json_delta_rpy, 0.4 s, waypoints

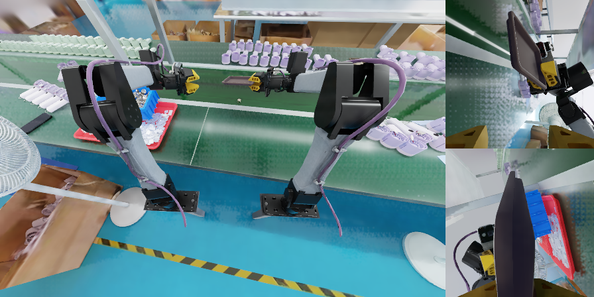R 488 -89 209, 36 91 -20, -27 -10 -96, 13. L 459 154 230, 37 -91 -22, 0 -23 97, 33. Camera -77 4 573, 50 5 -86, 4 -100 -3

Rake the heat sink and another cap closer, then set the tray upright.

{"right": {"position": {"x": 70.9, "y": -42.9, "z": -32.9}, "rotation": {"roll": -33.1, "pitch": -34.0, "yaw": 6.5}, "grip": 0.00}, "left": {"position": {"x": -64.2, "y": 52.6, "z": 42.4}, "rotation": {"roll": 30.0, "pitch": -41.5, "yaw": -16.2}}}
